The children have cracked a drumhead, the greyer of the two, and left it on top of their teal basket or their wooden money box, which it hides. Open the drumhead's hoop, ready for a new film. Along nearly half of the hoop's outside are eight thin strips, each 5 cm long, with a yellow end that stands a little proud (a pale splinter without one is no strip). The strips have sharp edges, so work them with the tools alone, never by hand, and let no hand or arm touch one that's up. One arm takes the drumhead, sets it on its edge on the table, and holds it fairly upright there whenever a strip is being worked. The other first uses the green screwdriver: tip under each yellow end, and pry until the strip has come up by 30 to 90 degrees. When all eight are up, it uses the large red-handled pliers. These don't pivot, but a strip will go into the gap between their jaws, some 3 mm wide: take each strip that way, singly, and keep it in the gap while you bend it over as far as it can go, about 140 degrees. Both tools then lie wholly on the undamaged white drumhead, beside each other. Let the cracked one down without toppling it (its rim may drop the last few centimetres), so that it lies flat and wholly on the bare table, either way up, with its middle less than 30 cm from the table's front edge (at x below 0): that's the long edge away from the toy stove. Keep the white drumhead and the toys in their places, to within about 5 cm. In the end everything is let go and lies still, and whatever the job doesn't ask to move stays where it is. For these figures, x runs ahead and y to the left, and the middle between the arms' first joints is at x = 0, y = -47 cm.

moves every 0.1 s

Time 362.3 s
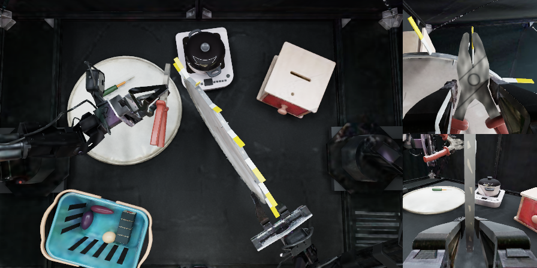C585 R535683230447513584416502447010 L486657288585498553499400498033

L507496503
L505497502
L504496502
L503496502
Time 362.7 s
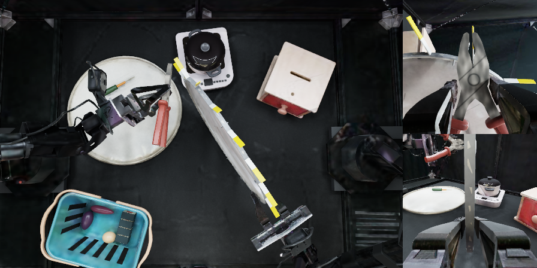C585 R535683230447513584416502447010 L487657288585498553500400498033

L503497502
L502497502
L501499501
hold
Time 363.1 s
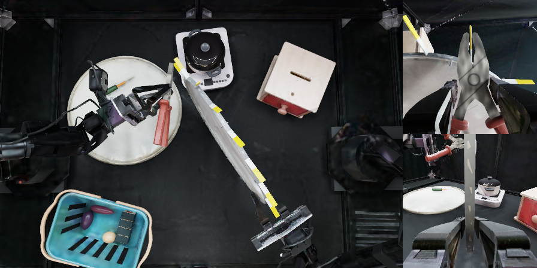C585 R535683230447513584416502447010 L488656288585498553499400498033

hold
L500499502
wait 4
L501500501
L503500502
L504500503
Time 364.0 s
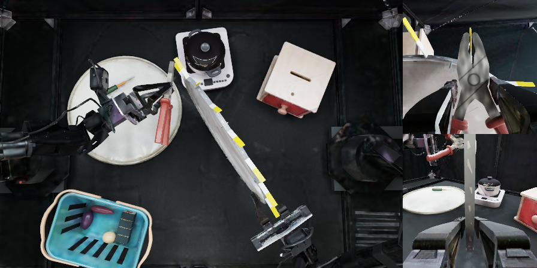C585 R535683230447513584416502447010 L488656289584498554499400497033

L504498502
L504499503
L504499504
L503500506
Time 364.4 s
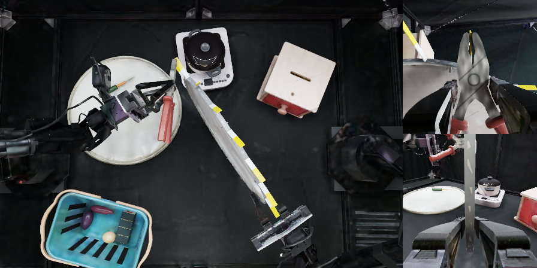C585 R535683230447513584416502447010 L490656290584498554500400497033

L503499506
L502499504
L501499501
hold
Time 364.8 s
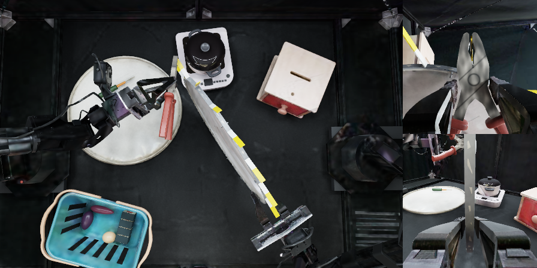C585 R535683230447513584416502447010 L490656292584498554500400497033

hold
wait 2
L500498499507502504490
L500497499513502508490
L499497500517501510490
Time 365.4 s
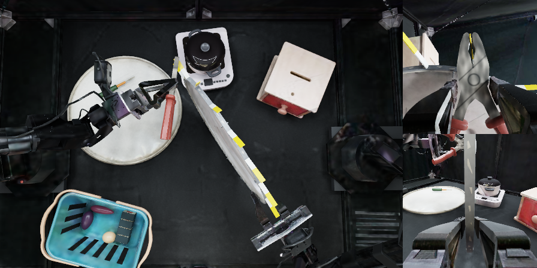C585 R535683230447513584416502447010 L490657291585499552505401490033

L499495500518501509490
L500495500519500509490
L501493500519500509490
L501495499519500510490
